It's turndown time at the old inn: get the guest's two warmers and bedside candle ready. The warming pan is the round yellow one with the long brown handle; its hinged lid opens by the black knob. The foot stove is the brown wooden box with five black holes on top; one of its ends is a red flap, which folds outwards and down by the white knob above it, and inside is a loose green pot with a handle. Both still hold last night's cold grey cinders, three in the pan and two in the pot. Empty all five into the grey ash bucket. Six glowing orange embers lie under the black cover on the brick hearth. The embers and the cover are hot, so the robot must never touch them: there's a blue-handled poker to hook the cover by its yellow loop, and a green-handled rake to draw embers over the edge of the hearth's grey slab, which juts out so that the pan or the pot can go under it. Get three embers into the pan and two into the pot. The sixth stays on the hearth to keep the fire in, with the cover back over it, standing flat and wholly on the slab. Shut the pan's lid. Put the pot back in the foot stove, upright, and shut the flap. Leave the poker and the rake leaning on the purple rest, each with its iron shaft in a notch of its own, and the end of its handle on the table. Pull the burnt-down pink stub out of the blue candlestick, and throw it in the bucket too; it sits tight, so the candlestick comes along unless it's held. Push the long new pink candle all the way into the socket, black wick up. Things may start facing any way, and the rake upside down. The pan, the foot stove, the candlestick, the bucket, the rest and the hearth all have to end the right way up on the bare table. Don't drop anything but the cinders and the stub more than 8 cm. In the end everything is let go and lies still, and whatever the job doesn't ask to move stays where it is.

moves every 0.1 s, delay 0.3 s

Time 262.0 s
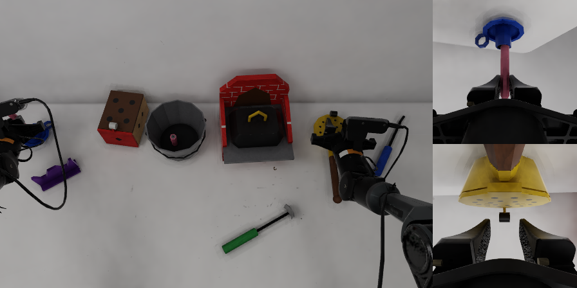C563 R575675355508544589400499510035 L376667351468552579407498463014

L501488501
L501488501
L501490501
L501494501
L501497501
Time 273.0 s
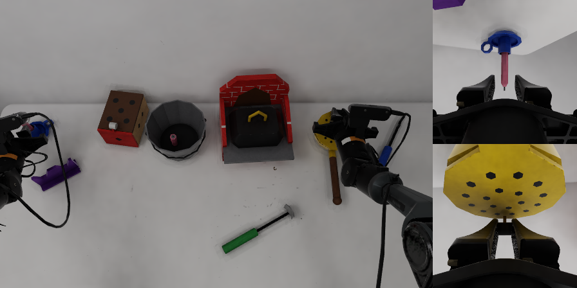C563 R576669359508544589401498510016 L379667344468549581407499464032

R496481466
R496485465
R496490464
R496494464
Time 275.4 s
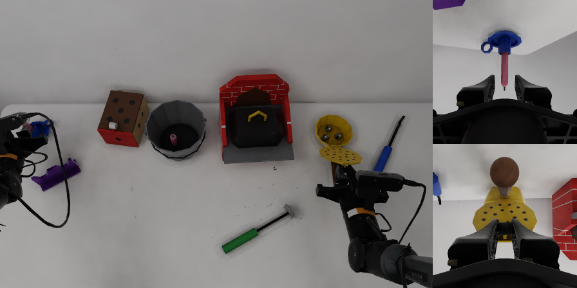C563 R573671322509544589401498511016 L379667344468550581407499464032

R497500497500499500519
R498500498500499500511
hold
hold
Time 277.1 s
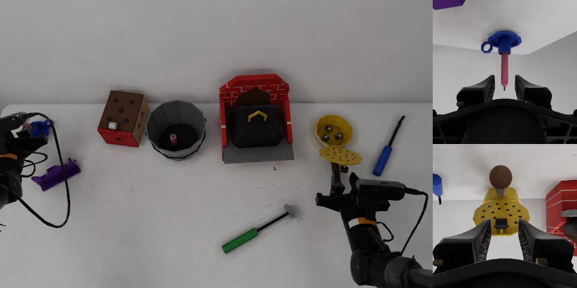C563 R571668315507544589400499509034 L379667344468550581407499464032

R502510484483505485500
R501515493482505485500
R499517508484504486500
R497520515485503487500
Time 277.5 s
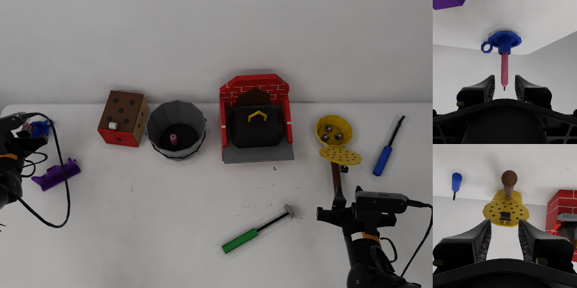C563 R572667306519553583402516512034 L379667344468550581407499464032

R497520515487502490500
R497518513490502493500
R497515512492501496500
R496513511493501497500
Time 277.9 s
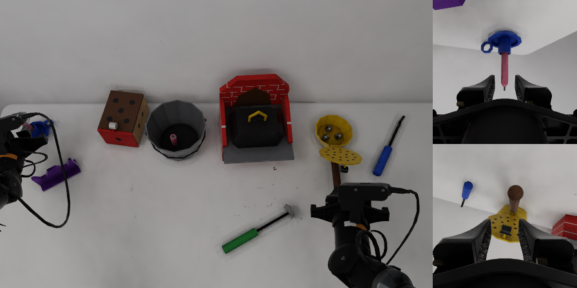C563 R571671309530561573406532512034 L379667344468550581407499464032

R496511509495501498500
R497511508495501499500
R497510507496501499500
R497509508496500499500
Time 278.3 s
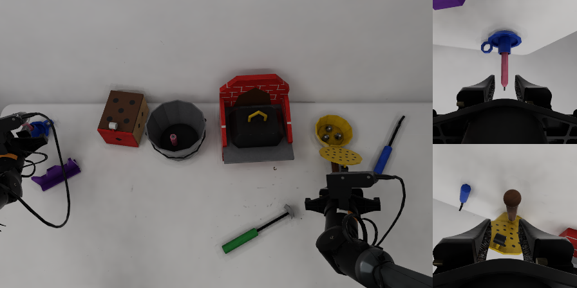C563 R571675313535563569408538511034 L379667344468550581407499464032

R497509508496500499500
R497508506497500500500
R497506503
R497505502
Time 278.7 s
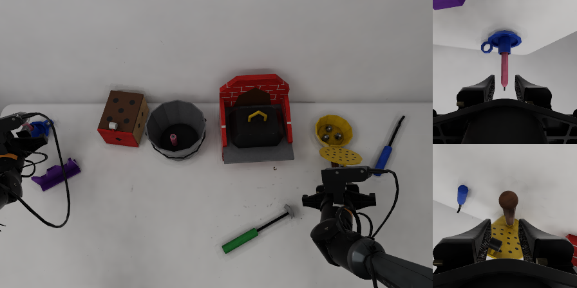C563 R571677315537565567409541510034 L379667344468550581407499464032

R497504501
R497504501
R498504501
R498503501
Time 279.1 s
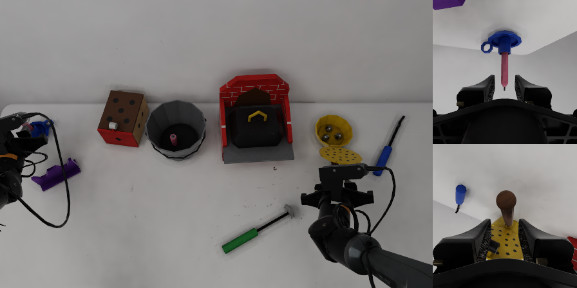C563 R571677316537565567410541510034 L379667344468550581407499464032

R499502501
hold
hold
hold
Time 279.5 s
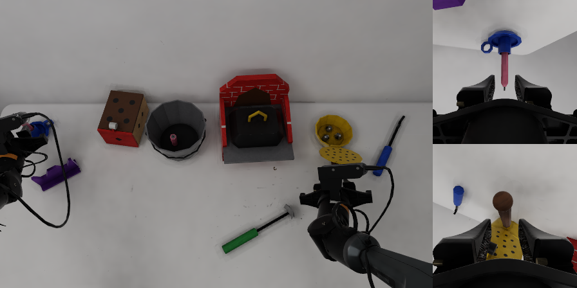C563 R570678316536566566409540509034 L379667344468550581407499464032

hold
R502502502
R502503504
R505508511500501500500
R507512517
R507513518500501499500
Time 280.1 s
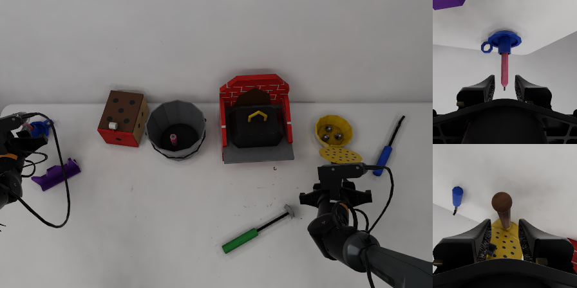C563 R570679316537566565409540510034 L379667344468550581407499464032

R507513517
R504509512
R503505508
R500501504
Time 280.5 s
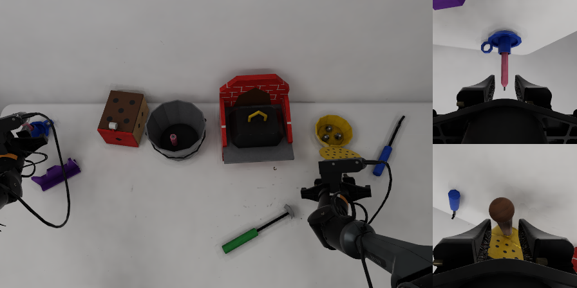C563 R573683321538567564410541511034 L379667344468550581407499464032

R499499503
R499499502
R499499502
R499499502501499501466
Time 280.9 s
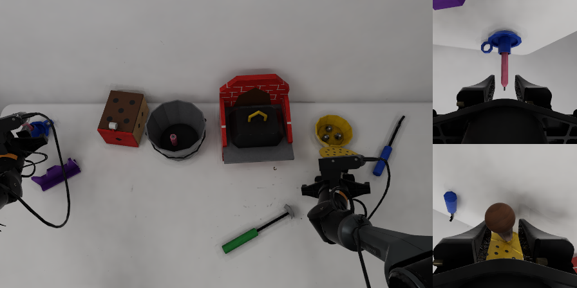C563 R574685323539567564410542511034 L379667344468550581407499464032

R499499501501499501466
R500499501501500500481
R501499500501501500484
R501499500501500499484
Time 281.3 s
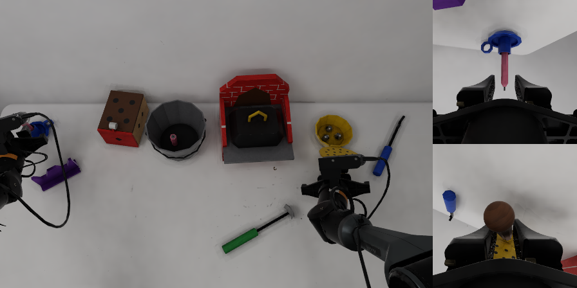C563 R573685323537567564409541510017 L379667344468550581407499464032

R501499500501500499484
R501495500
R502492499
R501482499
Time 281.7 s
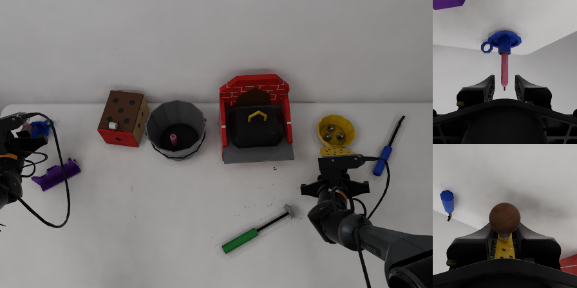C563 R573685323537567564409540511017 L379667344468550581407499464032

R501471499
R501469501
R501472503
R500480504
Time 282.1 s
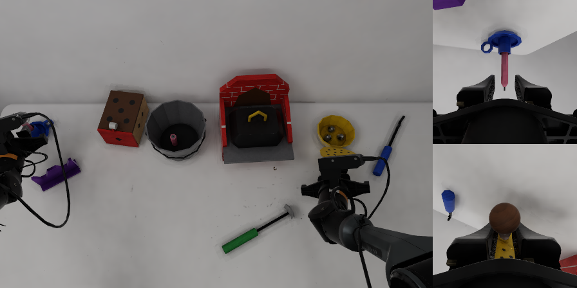C563 R573684322537567564409541509017 L379667344468550581407499464032

R499484505503501501490
R499486505503501501490
R498486506504501501490
R498486507504500501490
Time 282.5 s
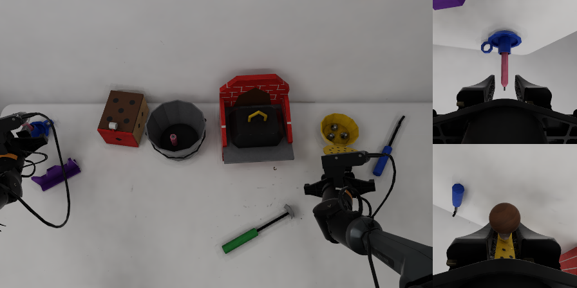C563 R574680321538568563410542509017 L379667344468550581407499464032

R498485507504500501490
R498488506504500501490
R499492504
R500497501
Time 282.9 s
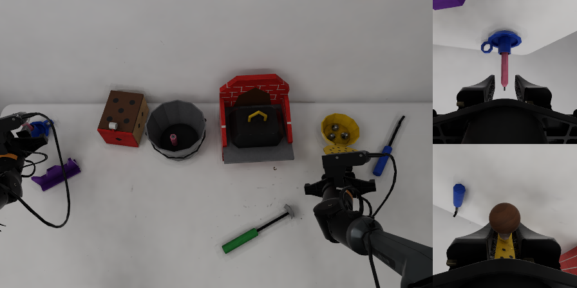C563 R574678322538568563410542510017 L379667344468550581407499464032

hold
hold
hold
hold
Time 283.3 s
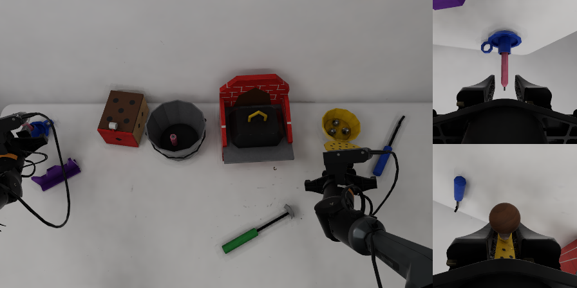C563 R574676323537567565409541510017 L379667344468550581407499464032

R497497500
R495494500501499501490
R486486500504497502490
R478479499507496504490
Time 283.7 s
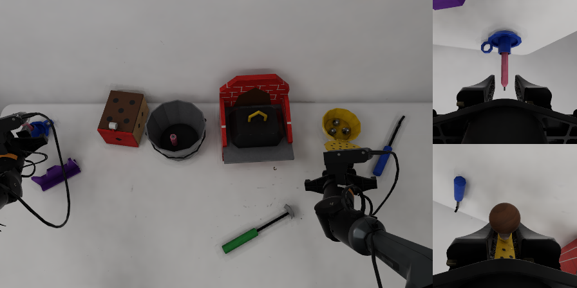C563 R574676323537567565409540511017 L379667344468550581407499464032

R469476498509495506490
R467475497509494506490
R466475498509494506490
R465475498509494506490
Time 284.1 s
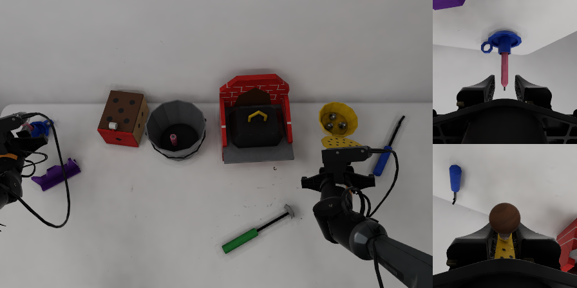C563 R567670324532563571407535511017 L379667344468550581407499464032

R464477498509494507490
R464477499509493507490
R463478500508493508490
R462478501508494508490
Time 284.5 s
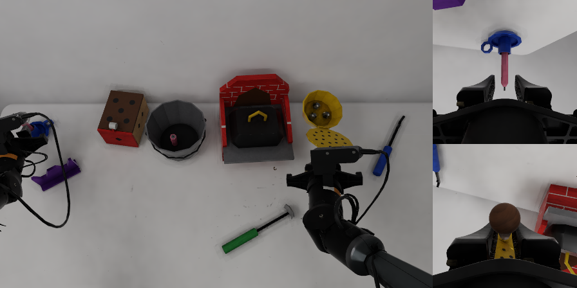C563 R555661324522557579404526508017 L379667344468550581407499464032

R460479502508494508490
R458480502508494508490
R457481503508493508490
R457483503507493508490
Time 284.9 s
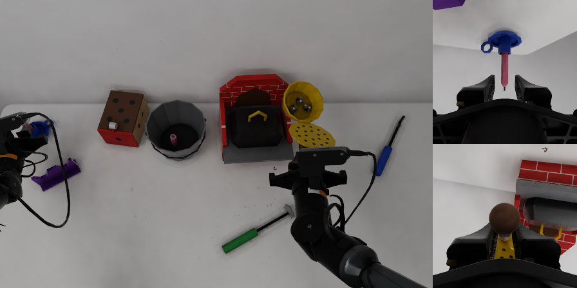C563 R543655324511552584401516503017 L379667344468550581407499464032

R456487503506494508490
R456492503505494507490
R455497503504494507490
R455500502503494506490
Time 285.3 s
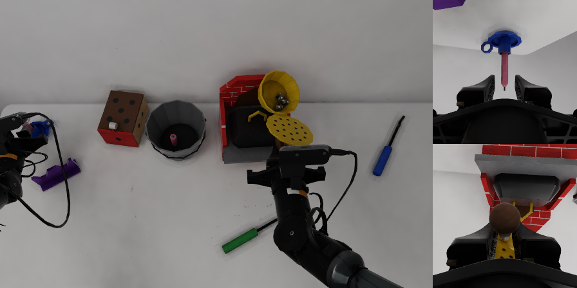C563 R529649324500546589400504497017 L379667344468550581407499464032

R455503502503494506490
R455505502503494506490
R455508502502495506490
R454509502502495505490
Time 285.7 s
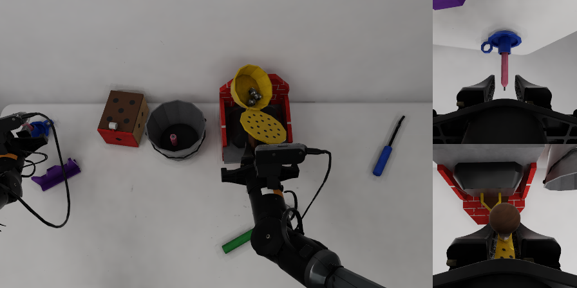C563 R515647325490542590401494492017 L379667344468550581407499464032

R455511502502495505490
R456513502502495504490
R457516501502495504490
R457517501502496504490
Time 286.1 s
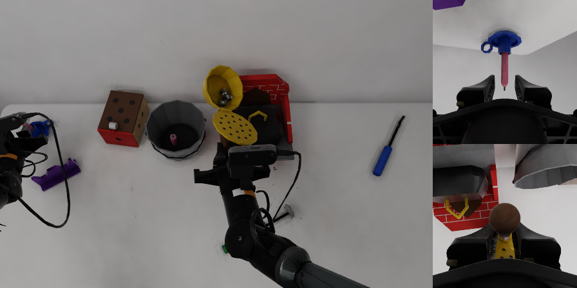C563 R502649325483540590402486487017 L379667344468550581407499464032

R458519501501496505490
R459520501501496505490
R460521501502496504490
R460522501502496504490
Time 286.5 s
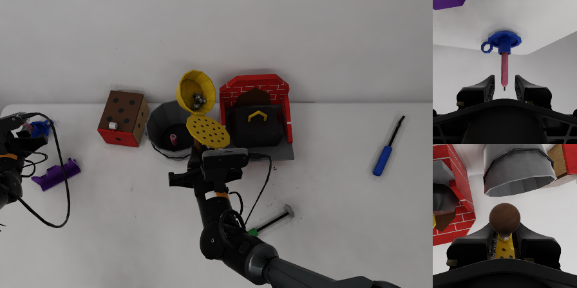C563 R486655326475537589404478483017 L379667344468550581407499464032

R462522500502497505490
R464522499501497506490
R472517498501499510490
R479511497500500514490
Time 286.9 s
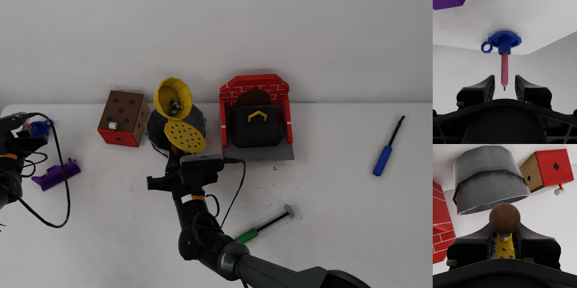C563 R473662326469536588407470479017 L379667344468550581407499464032

R487501496499501519490
R491493497499501522490
R493487496499501523490
R495486495499500522490
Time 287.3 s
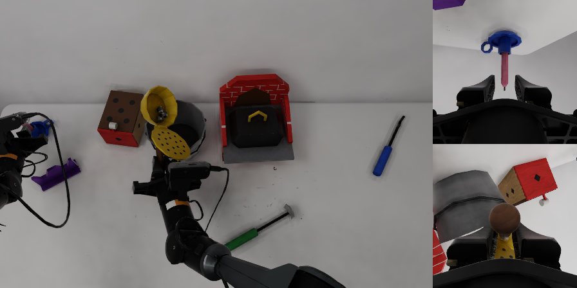C563 R466667325464533587413455481017 L379667344468550581407499464032

R497486494498500522490
R498483494498499522490
R500481494498499523490
R502481495497499523490
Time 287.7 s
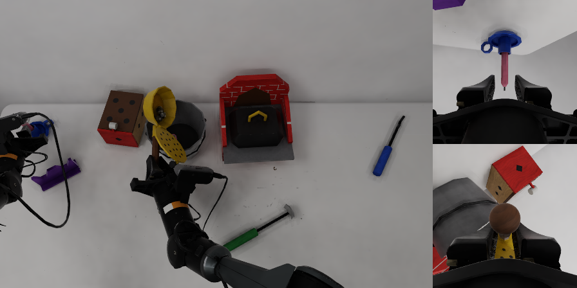C563 R464664324458526587428432486017 L379667344468550581407499464032

R504481496496499522490
R505482496496498522490
R507483497495498522490
R509486498495499521490
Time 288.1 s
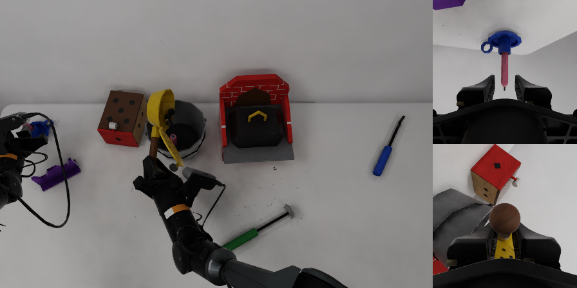C563 R463660322452519586450414491017 L379667344468550581407499464032

R511487498494498521490
R512487499494498521490
R513487499493498521490
R513487499493498521490
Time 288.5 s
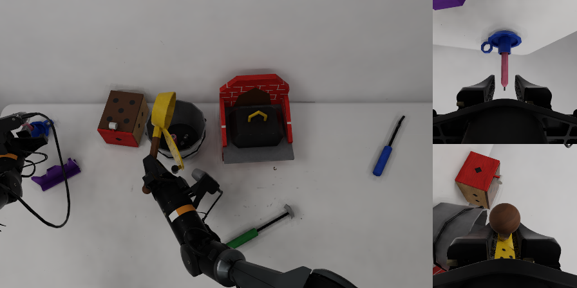C563 R465656320447514584474403500017 L379667344468550581407499464032

R514487499492498520490
R514487500492497520490
R515486500492497519490
R515486500492498519490
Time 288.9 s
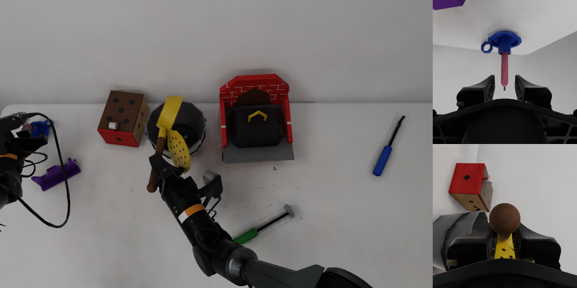C563 R468653319443510581500401512017 L379667344468550581407499464032

R512488500495498514490
R509490500498499509490
R506493501501500504490
R505495501
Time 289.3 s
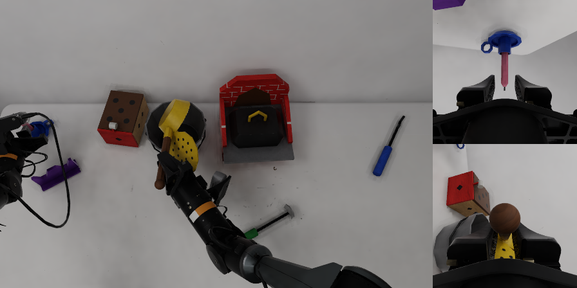C563 R472650319440507579521405524017 L379667344468550581407499464032

R504496501503501499490
R504496501504500499490
R504496501504500498490
R504496501504501498490
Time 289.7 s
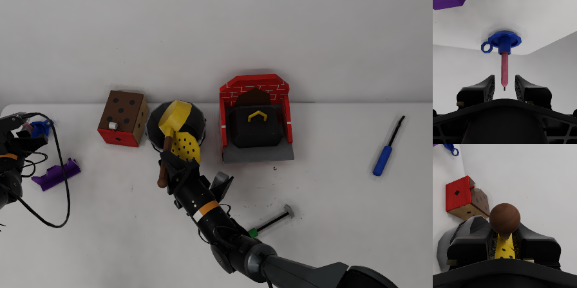C563 R472649319439506579526407527017 L379667344468550581407499464032

R503497501503501499490
R502497501
R502499501
hold
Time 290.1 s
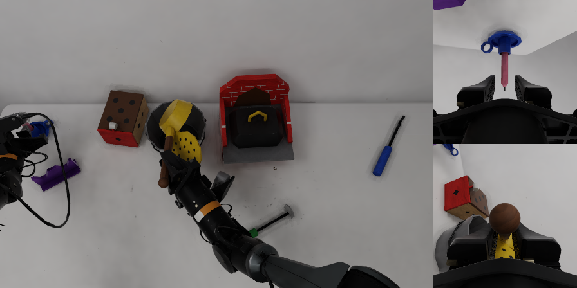C563 R473649319439504579525406525017 L379667344468550581407499464032

hold
hold
R499501501501500498490
R499502501502500496490
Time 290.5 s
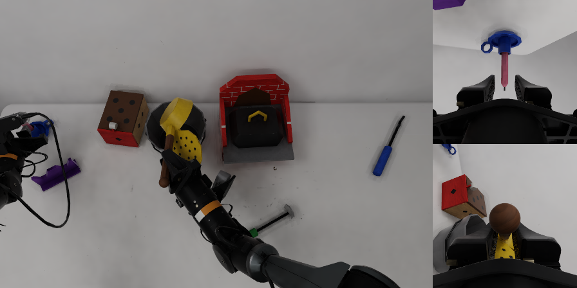C563 R473648319439504579525406523017 L379667344468550581407499464032

R497504501506498491490
R495507501508497486490
R494508500511496482490
R492509500513495479490
